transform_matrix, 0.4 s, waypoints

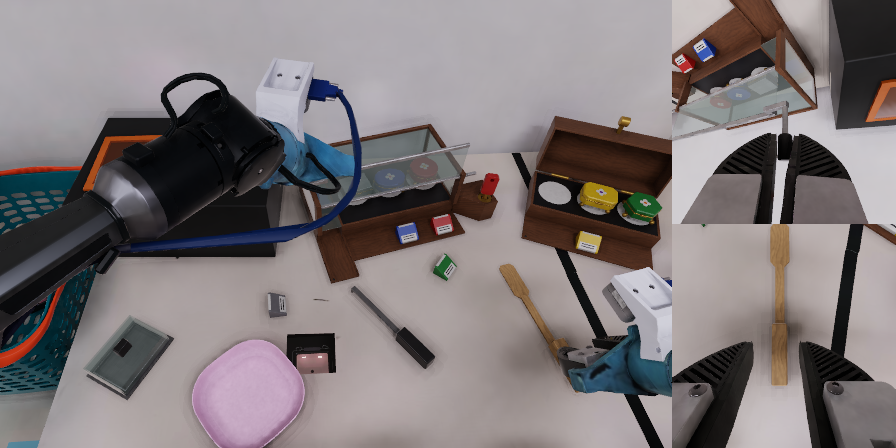R 194 -322 211, 50 10 -86, 20 -98 0, 40. L 416 28 357, 67 -22 -71, 31 95 0, 12. Camera -15 15 752, 63 -4 -77, -6 -100 0
right matrix: 0.842 0.202 0.501 0.194 0.176 -0.979 0.099 -0.322 0.511 0.004 -0.860 0.211; gripper: 0.040
left matrix: -0.672 0.309 0.673 0.416 0.215 0.951 -0.221 0.028 -0.708 -0.004 -0.706 0.357; gripper: 0.012

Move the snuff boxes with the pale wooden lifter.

right matrix: 0.843 0.199 0.499 0.211 0.171 -0.980 0.101 -0.319 0.509 0.000 -0.861 0.161
left matrix: -0.674 0.307 0.672 0.416 0.214 0.952 -0.220 0.028 -0.707 -0.004 -0.707 0.357; gripper: 0.000
